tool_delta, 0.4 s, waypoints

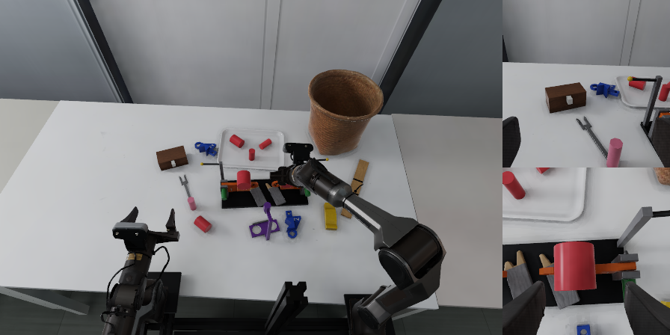R 145 770 490, -2 85 53, 100 2 1, 63. L -252 737 348, 5 14 99, 100 -2 -5, 100. Camera 937, 1 83 56, 100 -2 0

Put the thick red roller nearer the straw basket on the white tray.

R494487520497498492499
